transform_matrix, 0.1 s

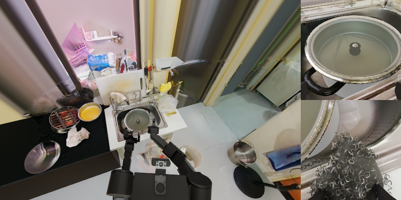R 512 36 21, 40 1 -92, 0 -100 -1, 43. L 449 223 69, 94 -3 -34, -3 -100 1, 99. Camera -76 65 1231, 63 1 -78, 5 -100 3
right matrix: 0.917 0.005 0.399 0.512 -0.001 -1.000 0.014 0.036 0.399 -0.013 -0.917 0.021; gripper: 0.043
left matrix: 0.345 -0.033 0.938 0.449 -0.005 -0.999 -0.033 0.223 0.939 0.007 -0.345 0.069; gripper: 0.099

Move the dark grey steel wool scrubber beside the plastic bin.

right matrix: 0.913 0.001 0.408 0.518 0.000 -1.000 0.002 0.028 0.408 -0.002 -0.913 0.022; gripper: 0.038
